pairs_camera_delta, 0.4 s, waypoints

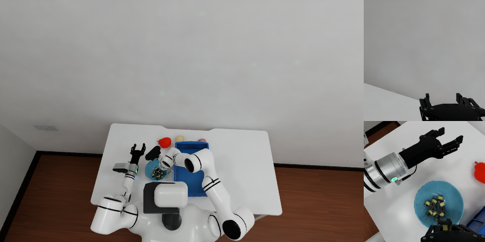R -132 296 1308, -24 37 90, 65 -62 43, 15. L -275 160 1391, 15 -80 58, 93 -9 -36, 62. Camera 1417, 1 -54 -84

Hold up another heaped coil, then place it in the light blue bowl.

R: position x=-25 y=+35 z=+37 rotation rx=+2.4 ry=-5.1 rz=-5.4 grip=-15
